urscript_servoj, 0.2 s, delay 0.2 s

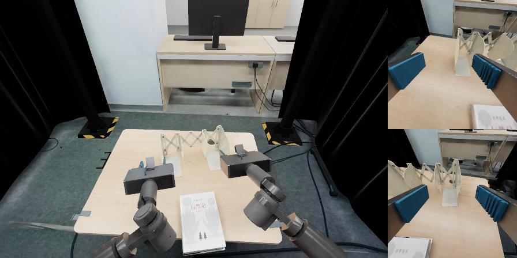R joints 122 -97 44 77 -20 -58 -135, 543 -148 212, 85 16 -50, 18 -98 -1, 74. L joints -94 -106 150 -91 60 82 -65, 489 154 210, 85 15 -50, 18 -98 0, 74. Torso joints 55. Base. Head 0 41. Camera 56 1 768, 75 0 -66, 0 -100 0
servoj([2.1366, -1.6927, 0.7682, 1.3524, -0.3525, -1.0077, -2.3514]) # right
rq_move(0) # right
servoj([-1.6330, -1.8575, 2.6096, -1.5816, 1.0538, 1.4231, -1.1327]) # left
rq_move(0) # left
set_torso([0.055])
set_base([0.000, 0.000, 0.0000])
set_head([0.0001, 0.7168])

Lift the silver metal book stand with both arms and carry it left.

set_base([0.017, -0.009, 0.0030])
